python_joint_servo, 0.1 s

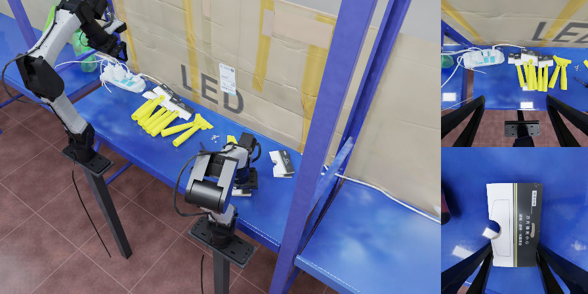R joints 14 66 28 -37 0 -19, 199 -258 17, 24 6 -97, 54 -84 8, 66. L joints 12 77 97 -84 6 11, 275 352 294, 45 -1 -89, 0 -100 1, 98. Camera -453 -613 1002, 57 39 -73, 56 -83 0
right.servo_j([0.253, 1.160, 0.493, -0.650, -0.005, -0.324])
right.gripper.move(0.066)
left.servo_j([0.211, 1.344, 1.688, -1.457, 0.103, 0.192])
left.gripper.move(0.098)

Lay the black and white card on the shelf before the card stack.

right.servo_j([0.253, 1.161, 0.493, -0.648, -0.005, -0.324])
right.gripper.move(0.060)
